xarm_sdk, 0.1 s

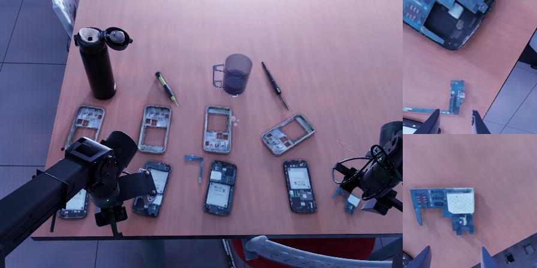R 284 -433 49, -1 0 -100, -69 -73 0, 38. L 303 121 46, -2 1 -100, -97 -24 1, 27. Camera 1 4 868, 51 -10 -86, -10 -99 6
right.set_servo_cartesian([284.0, -433.0, 49.3, 179.7, 0.5, -43.4])
right.set_gripper_position(367)
left.set_servo_cartesian([302.9, 121.1, 46.1, 179.3, 0.7, -76.1])
left.set_gripper_position(260)

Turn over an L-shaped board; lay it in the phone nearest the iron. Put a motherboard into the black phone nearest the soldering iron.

right.set_servo_cartesian([282.8, -435.7, 24.5, 179.7, 0.7, -41.4])
right.set_gripper_position(356)
left.set_servo_cartesian([304.8, 120.5, 21.4, 179.3, 0.8, -76.1])
left.set_gripper_position(264)
